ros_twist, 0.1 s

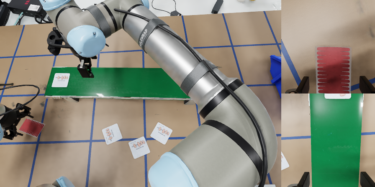R 560 189 211, -1 1 -100, 100 -6 -1, 82. L 383 526 39, 0 0 -100, 94 -35 0, 79. Camera 173 -22 811, 41 4 -91, -2 -100 -5

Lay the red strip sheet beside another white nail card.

right_twist: {linear: {x: 0.000, y: 0.000, z: 0.000}, angular: {x: 0.00, y: 0.00, z: 0.00}}
right_gripper: {position: 0.083}
left_twist: {linear: {x: 0.000, y: 0.001, z: -0.083}, angular: {x: 0.00, y: 0.00, z: 0.00}}
left_gripper: {position: 0.079}
